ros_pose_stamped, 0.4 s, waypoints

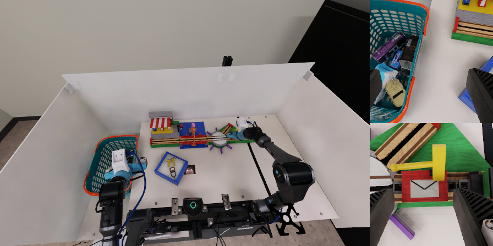R 412 -281 82, 49 -1 -87, -2 -100 0, 62. L 213 326 225, 70 12 -71, 17 -99 1, 89. Camera -68 77 866, 62 -3 -79, -7 -100 -1
right_pose: {position: {x: 0.4120, y: -0.2810, z: 0.0817}, orientation: {x: 0.968, y: -0.009, z: 0.253, w: 0.003}}
right_gripper: {position: 0.0622}
left_pose: {position: {x: 0.2130, y: 0.3261, z: 0.2252}, orientation: {x: -0.920, y: -0.079, z: -0.383, w: 0.030}}
left_gripper: {position: 0.0894}

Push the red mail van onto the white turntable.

right_pose: {position: {x: 0.4179, y: -0.2804, z: 0.0704}, orientation: {x: 0.966, y: -0.006, z: 0.257, w: 0.002}}
right_gripper: {position: 0.0631}
left_pose: {position: {x: 0.2128, y: 0.3259, z: 0.2255}, orientation: {x: -0.920, y: -0.079, z: -0.383, w: 0.030}}
left_gripper: {position: 0.0904}
